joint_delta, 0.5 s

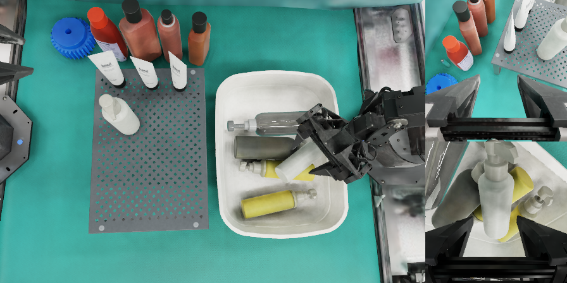R joints 1 -28 58 -162 -43 -46, -48 -235 98, -21 29 -93, -80 -59 0, 57. L joints 22 -58 47 -1 54 1, 80 261 278, 26 -68 -68, -93 -36 0, 46. Camera -127 -8 691, 18 -5 -98, 0 -100 5

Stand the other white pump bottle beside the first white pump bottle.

R513544514516561486501 L500500500500500500501
